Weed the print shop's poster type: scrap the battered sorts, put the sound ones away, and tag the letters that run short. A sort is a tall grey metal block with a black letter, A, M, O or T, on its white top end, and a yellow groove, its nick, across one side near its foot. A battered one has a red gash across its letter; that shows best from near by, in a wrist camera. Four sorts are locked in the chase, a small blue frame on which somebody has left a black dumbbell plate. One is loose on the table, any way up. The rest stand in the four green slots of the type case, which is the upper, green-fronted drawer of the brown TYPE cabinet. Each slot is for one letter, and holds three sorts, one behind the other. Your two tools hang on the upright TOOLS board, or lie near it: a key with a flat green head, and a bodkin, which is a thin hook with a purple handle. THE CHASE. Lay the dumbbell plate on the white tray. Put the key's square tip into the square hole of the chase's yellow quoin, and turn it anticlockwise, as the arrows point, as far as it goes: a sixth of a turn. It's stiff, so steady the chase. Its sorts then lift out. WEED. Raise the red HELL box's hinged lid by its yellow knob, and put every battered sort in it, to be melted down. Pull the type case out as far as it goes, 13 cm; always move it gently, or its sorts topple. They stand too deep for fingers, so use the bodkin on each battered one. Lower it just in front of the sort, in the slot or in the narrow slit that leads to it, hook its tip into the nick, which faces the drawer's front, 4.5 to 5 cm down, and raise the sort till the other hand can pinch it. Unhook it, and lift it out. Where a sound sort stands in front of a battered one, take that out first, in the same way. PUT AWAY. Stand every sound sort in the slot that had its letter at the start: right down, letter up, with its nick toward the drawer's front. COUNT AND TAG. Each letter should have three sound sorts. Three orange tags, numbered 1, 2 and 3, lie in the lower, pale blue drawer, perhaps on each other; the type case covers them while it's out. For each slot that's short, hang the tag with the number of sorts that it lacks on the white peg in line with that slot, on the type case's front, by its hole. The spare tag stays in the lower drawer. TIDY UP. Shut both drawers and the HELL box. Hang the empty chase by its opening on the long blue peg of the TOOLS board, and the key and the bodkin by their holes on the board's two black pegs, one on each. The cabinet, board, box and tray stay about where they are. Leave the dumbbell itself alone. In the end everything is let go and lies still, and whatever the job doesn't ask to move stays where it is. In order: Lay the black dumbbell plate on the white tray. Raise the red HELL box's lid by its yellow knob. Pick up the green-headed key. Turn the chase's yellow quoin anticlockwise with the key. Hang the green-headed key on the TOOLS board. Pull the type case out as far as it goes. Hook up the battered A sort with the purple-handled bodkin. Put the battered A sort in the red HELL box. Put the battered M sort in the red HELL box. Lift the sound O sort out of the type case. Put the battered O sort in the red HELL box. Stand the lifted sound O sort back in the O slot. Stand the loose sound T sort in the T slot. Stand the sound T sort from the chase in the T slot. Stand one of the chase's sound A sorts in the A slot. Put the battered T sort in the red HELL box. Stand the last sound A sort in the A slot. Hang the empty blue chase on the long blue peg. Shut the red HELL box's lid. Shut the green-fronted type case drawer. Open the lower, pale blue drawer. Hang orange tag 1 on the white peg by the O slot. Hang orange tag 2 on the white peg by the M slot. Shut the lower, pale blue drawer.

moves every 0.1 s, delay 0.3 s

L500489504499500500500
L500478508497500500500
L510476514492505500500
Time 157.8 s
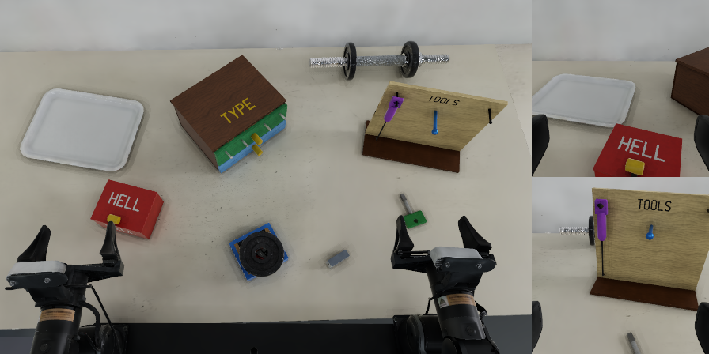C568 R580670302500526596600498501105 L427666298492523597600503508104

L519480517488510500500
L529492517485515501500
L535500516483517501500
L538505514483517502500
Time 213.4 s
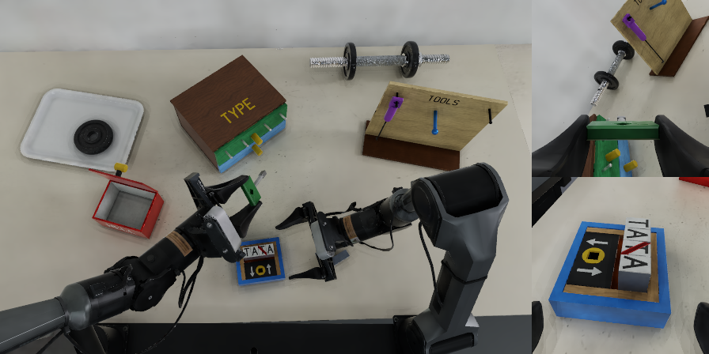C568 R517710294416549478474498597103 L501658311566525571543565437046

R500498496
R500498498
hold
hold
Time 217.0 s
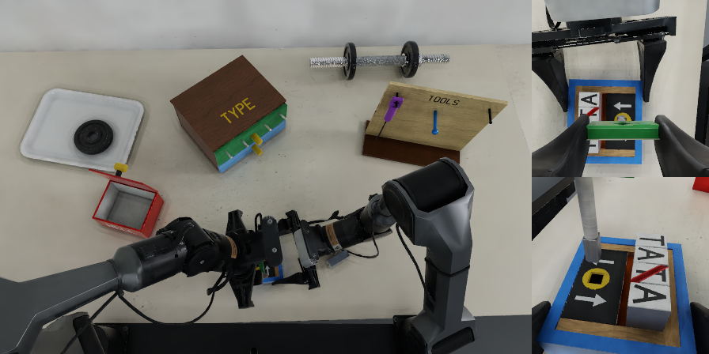C568 R508713290415546475472500596091 L505689284540591507514501401046

R502503500 L501505499
R502503500 L501504499
R502503501 L501504499
R502503501 L501504499
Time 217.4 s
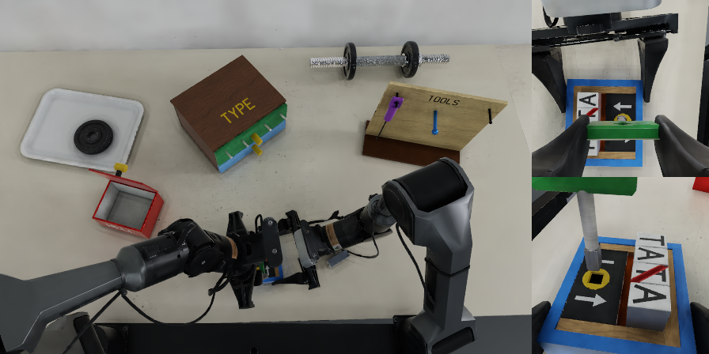C568 R508713290415546475472500596091 L505691284540591507514501401046

R502503501 L501503499
R502503501 L500502499
R502503501
R501503500
R501503501
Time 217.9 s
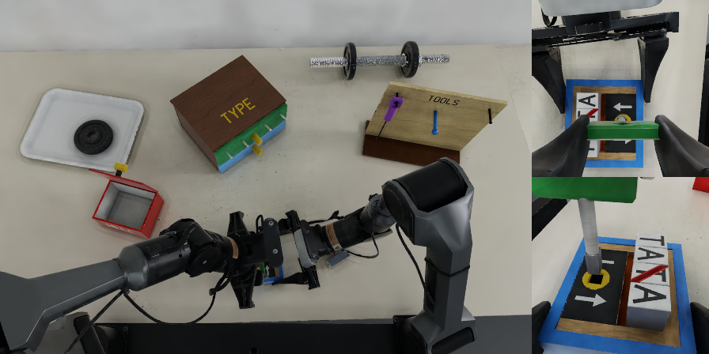C568 R508713290415546475472500596091 L505691284540591506514501401046

R502503501
R502503500
R502503500 L498503500
R502503501 L496505500500500501490
R502503501 L496505500
R502503500 L497505501
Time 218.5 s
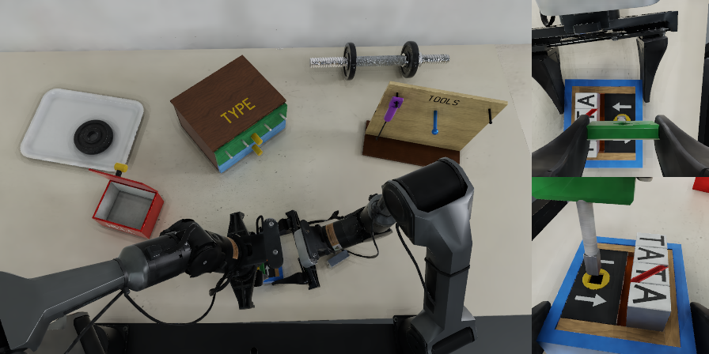C568 R508713290415545475472500596091 L505692284540592506513501401046

R502503501 L498506501
R502503501 L498507502
R502503500 L499507502
R502503501 L499504502
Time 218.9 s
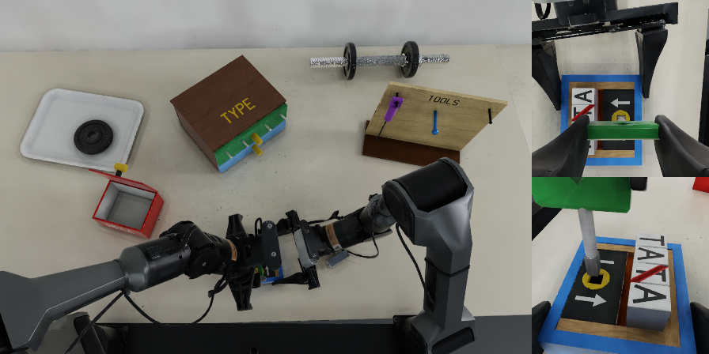C568 R508713290415545475472500596091 L504694284539592506513501401046

R502503501 L500502502
R502503500 L499500502
R502503501 L499500502
R502503501 L499500502
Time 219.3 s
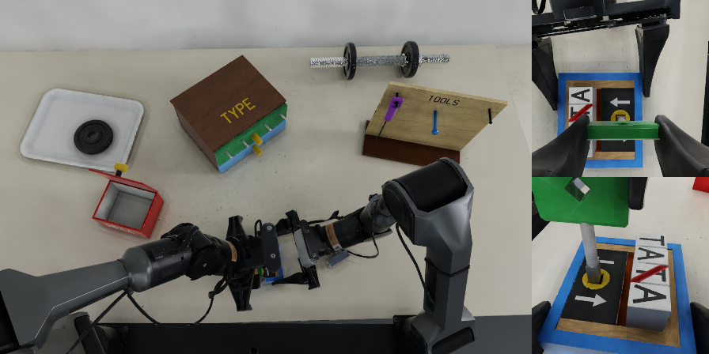C568 R508713290415545475472500596091 L504695284539592506513501401046

R502503500
R502503501
R502503501
R502503501
R502503501
R502503501
R502503501
R502503501
R504506502501501497490 L500501500
R506510503501501495490 L500502500
R507513503502501494490 L500503500
R508514503502500494490 L500504500
R509515503502500493490 L500503500
R508515503502500493490 L500503500
R508514503502500494490 L501503500
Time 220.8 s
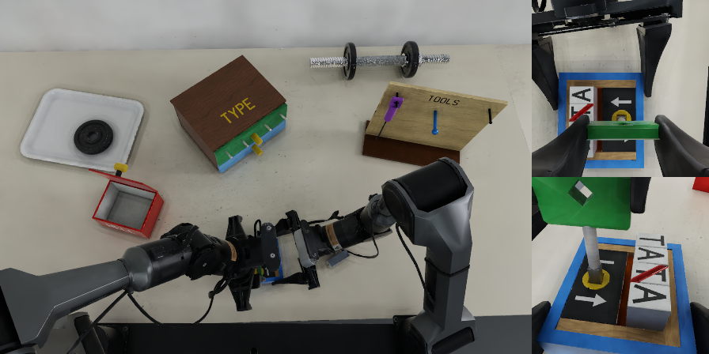C568 R508713290415545475472500596091 L503696284539592506513501401046

R508514503502500494490 L501503500500501501490
R508514503502500493490 L500503500
R508514503502501493490 L501502499500495500490
R508515503502501494490 L501501498499489500490
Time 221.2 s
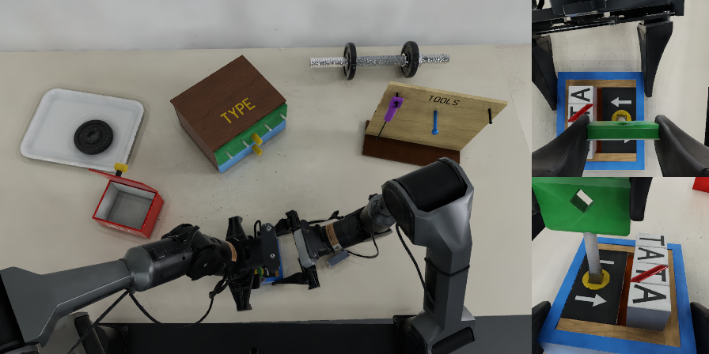C568 R508713290415545475472500596091 L503697284539592506513501401046

R508515503502500494490 L501501499499483500490
R508514502502500493490 L501500499500481500490
R508514503502500493490 L501499498500480500490
R508515503502500493490 L500499499500479500490
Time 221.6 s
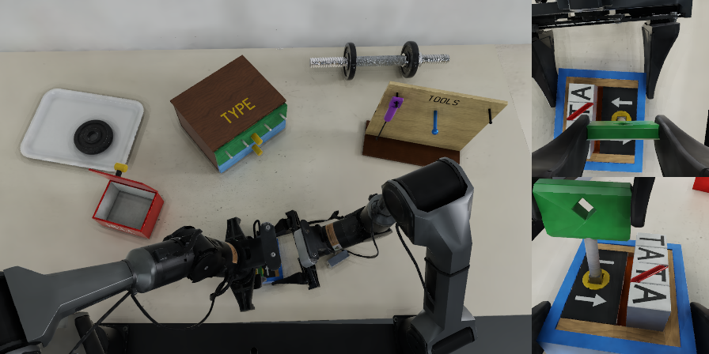C568 R508713290414545475472500596091 L504698284538592510525500403046

R508515502502500493490 L500499499500478499490
R508514503502500493490 L500499499500478499490
R508514503502500493490 L500499499500478499490
R508515502502501493490 L500498499500478499490
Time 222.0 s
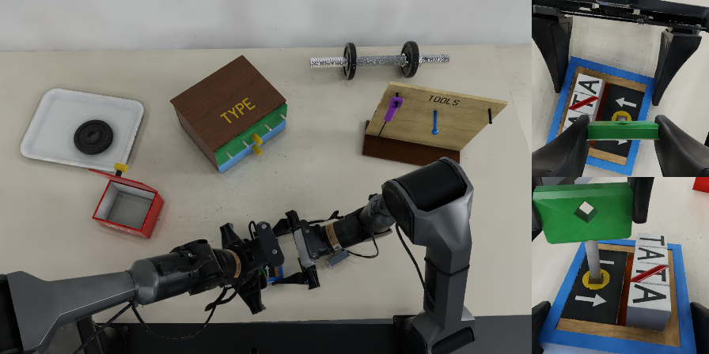C568 R508713290414545475472500596091 L504698284534592517544501410046

R508515503502501493490 L500498499500477500490
R508514502502500493490 L500499499500477500490
R508514502502500493490 L500498500500477500490
R508515503502501493490 L500498500500477500490
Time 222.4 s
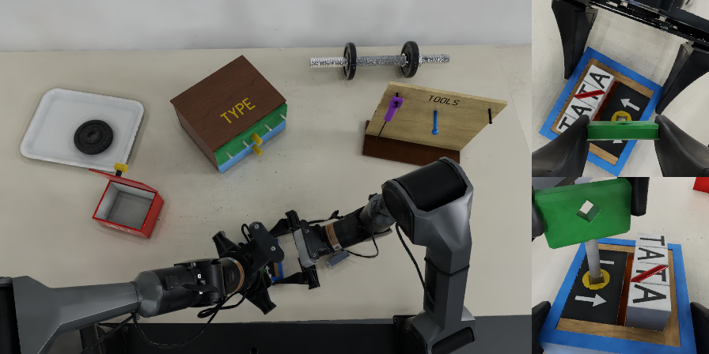C568 R508713290415545475472500596091 L504698284530592526564501423046

R508515503502501493490 L500498500500477500490
R508514502502500493490 L500498499500477500490
R508514502502500493490 L500498499500477500490
R508514503502501493490 L500498499501477500490
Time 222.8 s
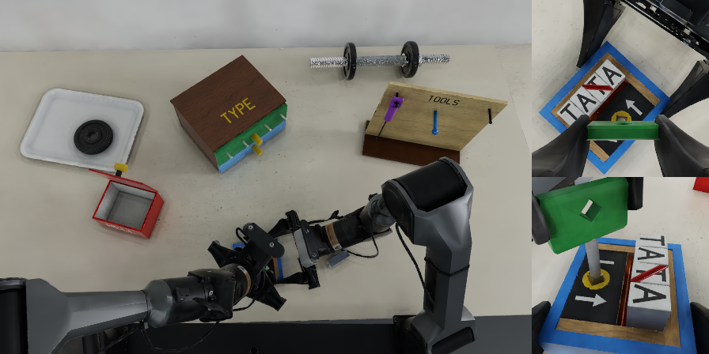C568 R508713290415545475472500596091 L504698284523592532581500441046

R508515503502501493490 L501498499501477500490
R508515503502501493490 L501498499501477499490
R508514502502500493490 L501498499500480499490
R508514502502500493490 L501498499500482499490
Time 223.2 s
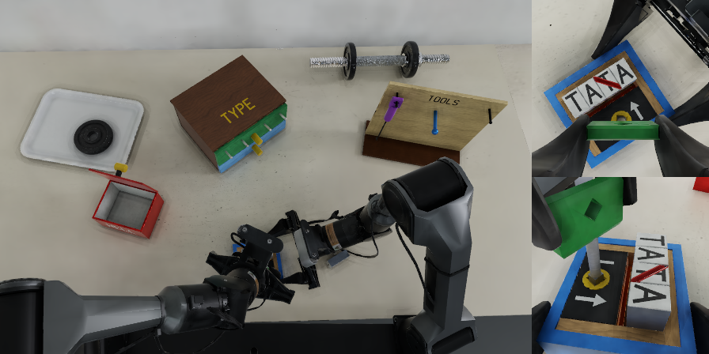C568 R508713290415545475472500596091 L504698285513592537594501466046

R508515503502501493490 L502498499501488500490
R508515503502501493490 L502498499501491499490
R508514502502500493490 L502498499500493498490
R508514502502501493490 L501498499500494498490
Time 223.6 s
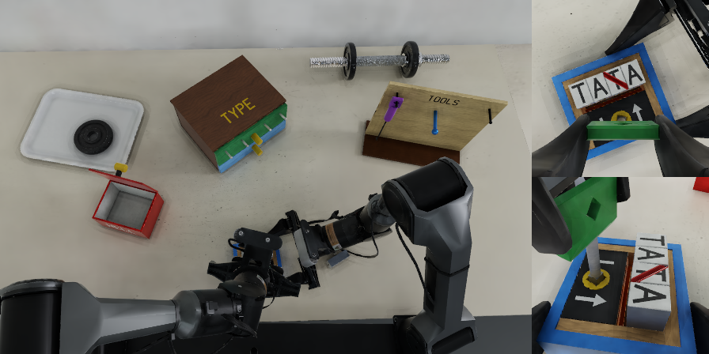C568 R508713290415545475472500596091 L504698285507592539598502478046

R508515503502501493490 L502498499500495498490
R508515503502501493490 L501499499500495498490
R508515503502501493490 L501499500500496499490
R508515502502501493490 L501499500500496499490
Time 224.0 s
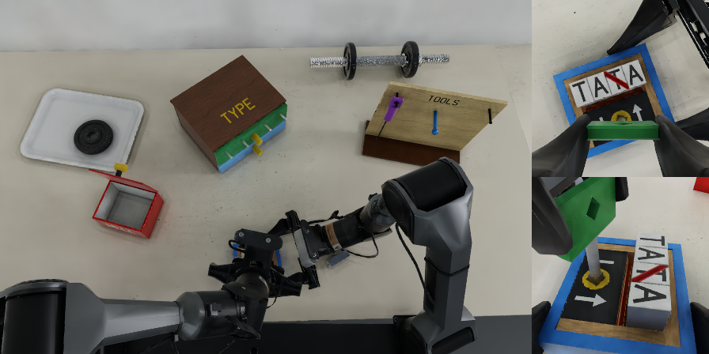C568 R508713290415545474471500596091 L504698285507592539598502480046

R508514503502501493490 L501499500500497499490
R508515503501501493490
R508515503501501493490
R509515503501501493490
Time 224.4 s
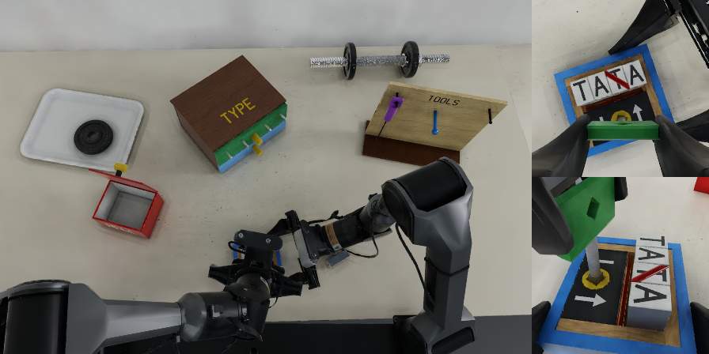C568 R508713290415545474471500596091 L504698284505592540598502482046

R509515503501501493490
R509515503501502493490
R509515503501502493490 L501499501500503499490
R509515503501501493490 L500499502500507499490
